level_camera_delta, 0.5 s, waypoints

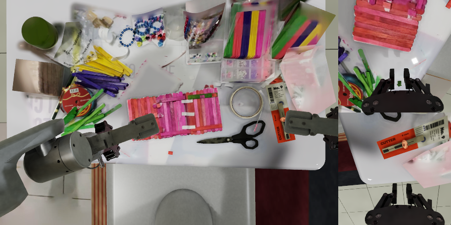R 328 610 -36, 0 100 0, 13 0 99, 17. L -164 651 -66, 10 100 2, 34 -1 -94, 17. Camera 706, -4 100 0, 100 4 0

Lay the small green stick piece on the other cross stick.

R500500500500500500499 L447516475496492510499
